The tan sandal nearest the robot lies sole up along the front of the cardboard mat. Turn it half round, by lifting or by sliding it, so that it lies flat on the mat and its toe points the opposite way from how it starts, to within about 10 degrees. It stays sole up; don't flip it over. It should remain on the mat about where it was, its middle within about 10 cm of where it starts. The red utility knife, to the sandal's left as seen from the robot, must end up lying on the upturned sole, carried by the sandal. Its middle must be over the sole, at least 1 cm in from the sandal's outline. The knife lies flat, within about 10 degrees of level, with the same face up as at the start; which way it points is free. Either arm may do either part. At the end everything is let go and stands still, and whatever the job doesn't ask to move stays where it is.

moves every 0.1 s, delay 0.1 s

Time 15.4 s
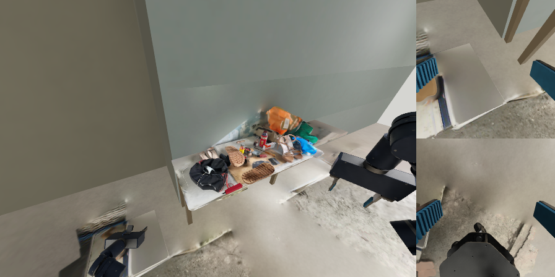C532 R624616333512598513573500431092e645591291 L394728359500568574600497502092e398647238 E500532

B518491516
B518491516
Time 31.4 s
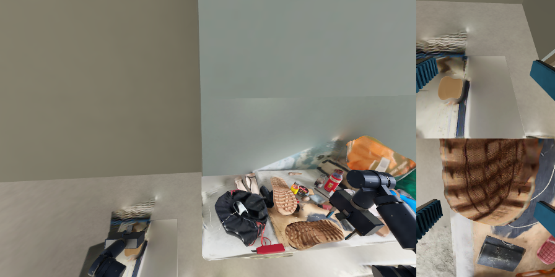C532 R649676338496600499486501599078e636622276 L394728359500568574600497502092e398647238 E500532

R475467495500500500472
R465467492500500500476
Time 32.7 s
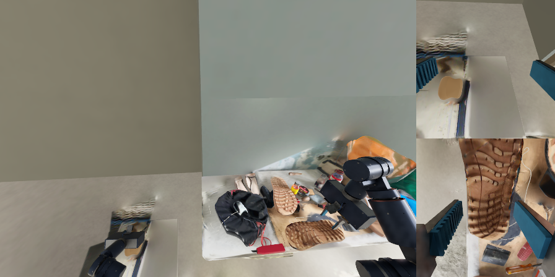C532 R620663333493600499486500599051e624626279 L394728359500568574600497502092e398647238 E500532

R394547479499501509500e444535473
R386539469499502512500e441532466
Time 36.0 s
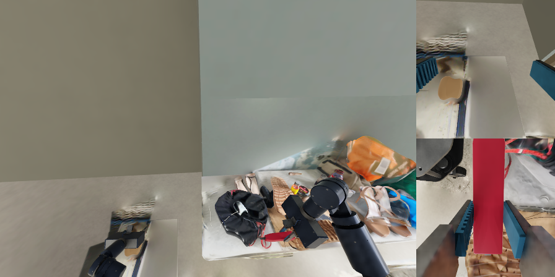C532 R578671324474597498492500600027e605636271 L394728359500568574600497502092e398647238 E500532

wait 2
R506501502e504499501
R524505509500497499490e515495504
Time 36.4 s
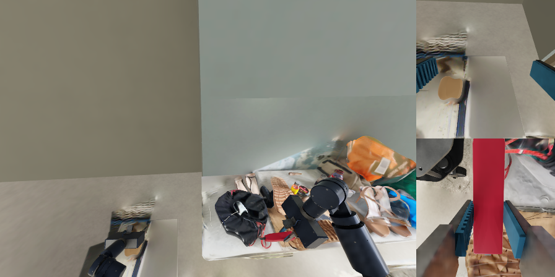C532 R578671324475597498492500600027e606636271 L394728359500568574600497502092e398647238 E500532

R545510516499496498490e527491508
R561510519499496498490e536486510
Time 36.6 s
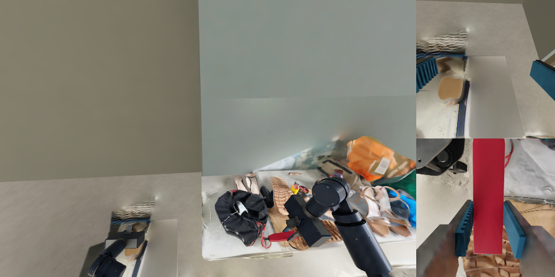C532 R585673326476597496488501599027e610635272 L394728359500568574600497502092e398647238 E500532

R571508519499497499490e541483509
R573505516500498500490e541481507
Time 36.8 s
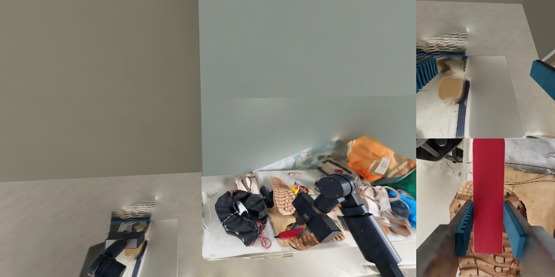C532 R599676330477597494484502599027e618632274 L394728359500568574600497502092e398647238 E500532

R568501512501499502490e537481504
R554498508e529483502
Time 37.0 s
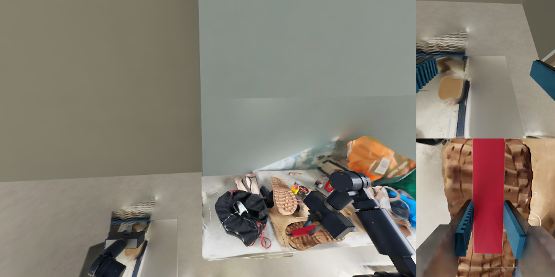C532 R618677334476597494482502598027e628627275 L394728359500568574600497502092e398647238 E500532

R533498504501500501490e518489501
R513499502e507496499
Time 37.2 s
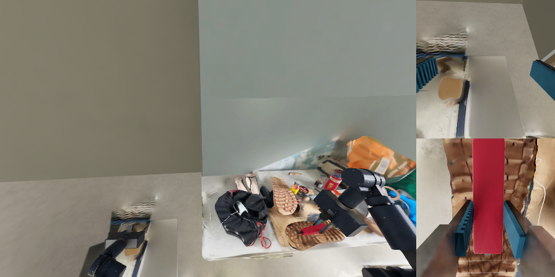C532 R625677334475597494483501598027e631625276 L394728359500568574600497502092e398647238 E500532

R502499500
hold
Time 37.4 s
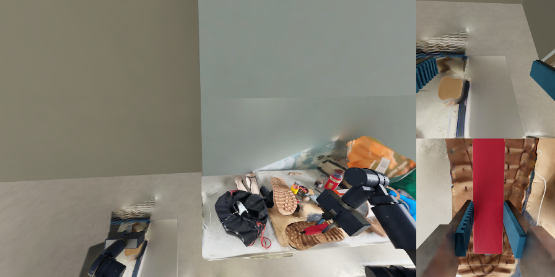C532 R626676335475597495482501598027e633624276 L394728359500568574600497502092e398647238 E500532

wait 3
R500503500
R500506500
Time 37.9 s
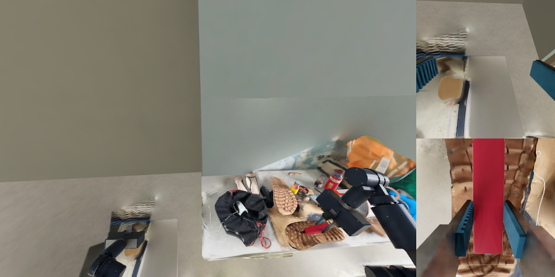C532 R626676335475597495482501598027e633624276 L394728359500568574600497502092e398647238 E500532

R500507500
R500507500
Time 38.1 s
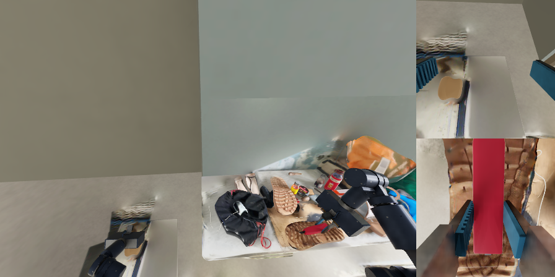C532 R626678335474597495482500598027e633625275 L394728359500568574600497502092e398647238 E500532

R500505500
R500502500
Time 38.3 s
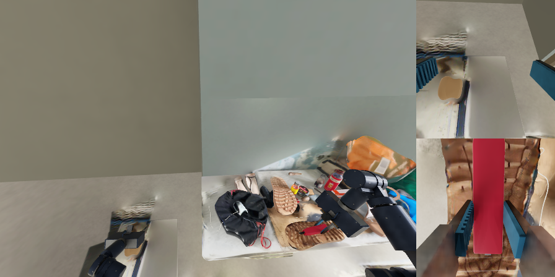C532 R626679335474597495483500598027e633625275 L394728359500568574600497502092e398647238 E500532

R500501500500500500524
R500500500500500500524
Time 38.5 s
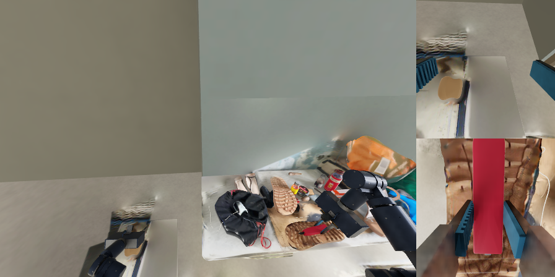C532 R626680335474597495483500598035e633625275 L394728359500568574600497502092e398647238 E500532

R500499500500500500515
hold
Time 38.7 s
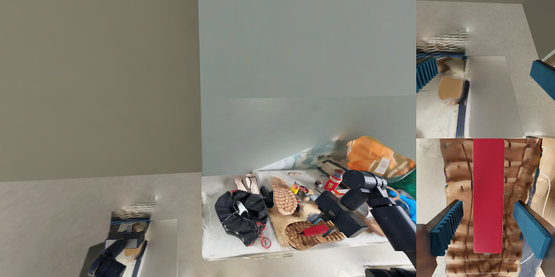C532 R626680335474597495483500598050e633625275 L394728359500568574600497502092e398647238 E500532

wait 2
R500493500
R500486500
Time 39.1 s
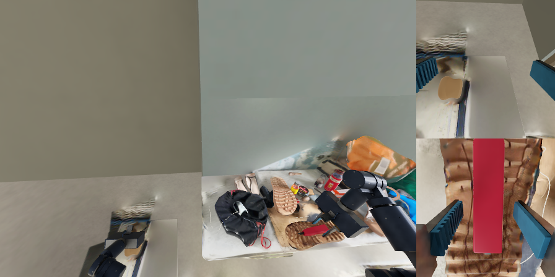C532 R626679335474597495483500598050e633625275 L394728359500568574600497502092e398647238 E500532

R500470500
R500457500
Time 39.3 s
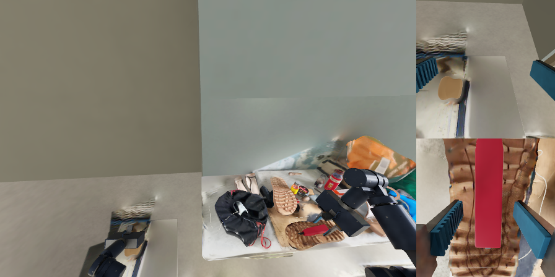C532 R626673335475597495482501598050e633623277 L394728359500568574600497502092e398647238 E500532

R501454494
R503453487
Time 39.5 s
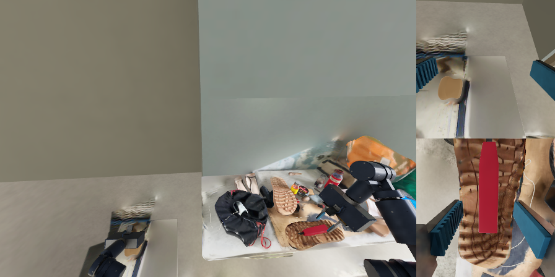C532 R626663334475597495483501598050e634621279 L394728359500568574600497502092e398647238 E500532

R502473492e511491500
R500494499e508496497
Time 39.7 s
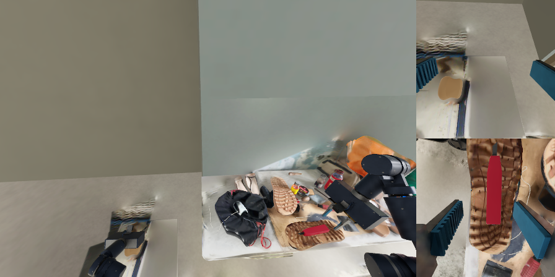C532 R627657332475597495483501598050e635620280 L394728359500568574600497502092e398647238 E500532

hold
hold
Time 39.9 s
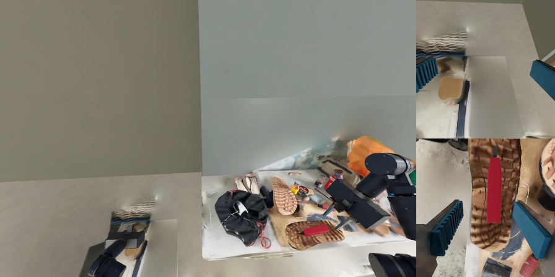C532 R627656332474597495482500598050e636619280 L394728359500568574600497502092e398647238 E500532

hold
hold
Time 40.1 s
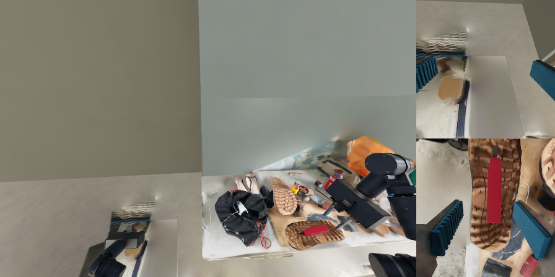C532 R627656332474597495482500598050e636619280 L394728359500568574600497502092e398647238 E500532

hold
hold
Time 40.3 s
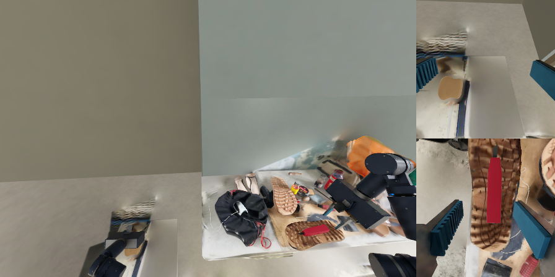C532 R627656332474597495482500598050e636619280 L394728359500568574600497502092e398647238 E500532

hold
hold
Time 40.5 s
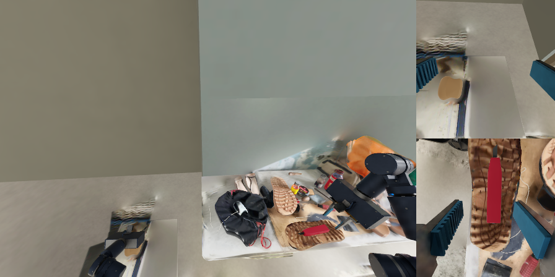C532 R627656332474597495482500598050e636619280 L394728359500568574600497502092e398647238 E500532

hold
hold
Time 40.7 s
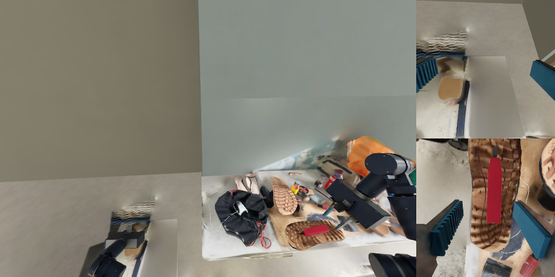C532 R627656332474597495482500598050e636619280 L394728359500568574600497502092e398647238 E500532

hold
hold
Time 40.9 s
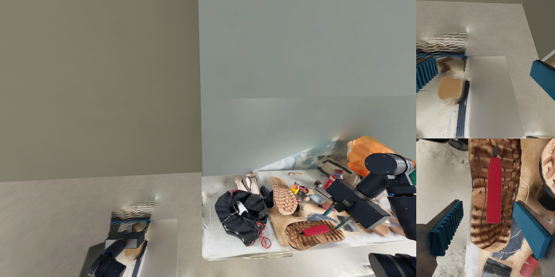C532 R627656332474597495482500598050e636619280 L394728359500568574600497502092e398647238 E500532

hold
hold
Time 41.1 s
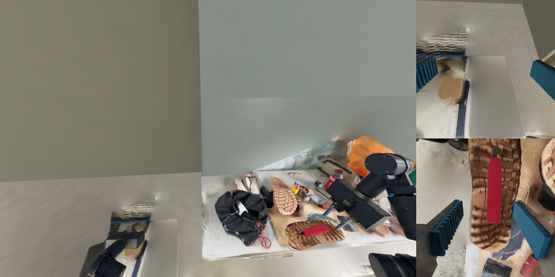C532 R627656332474597495482500598050e636619280 L394728359500568574600497502092e398647238 E500532

done
